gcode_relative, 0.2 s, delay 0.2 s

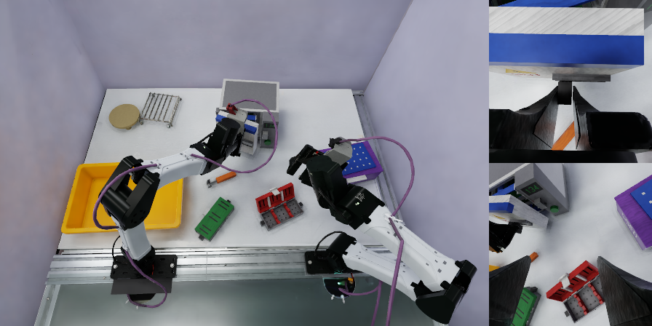R 242 -194 220, 90 0 -43, -19 -89 -41, 83. L 398 8 113, 77 -34 -54, -40 -92 0, 16. Camera -168 7 956, 49 -2 -87, -3 -100 1

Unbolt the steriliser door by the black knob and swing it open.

T2 G91 G1 X-11.8 Y30.0 Z-3.4 A0.2 B0.4 C-12.3 S11.8
